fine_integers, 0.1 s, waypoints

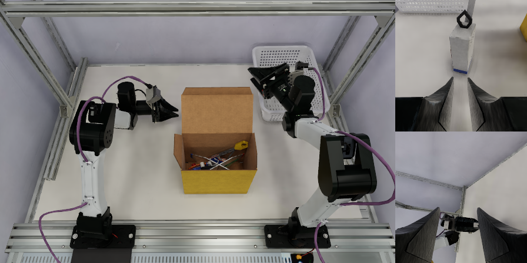R 473 -180 255, 89 45 -2, 13 -31 -94, 56. L 452 93 71, 10 -99 -7, -100 -10 -2, 19. Camera -167 1 954, 51 1 -86, 0 -100 -1
47300,-18040,25497,-15869,6353,-11064,5589,45187,9328,7081,13223,-12226,12595,1874

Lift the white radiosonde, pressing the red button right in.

47273,-18014,25542,-15945,6398,-10987,5648,45277,9234,6415,13281,-12087,12255,1875
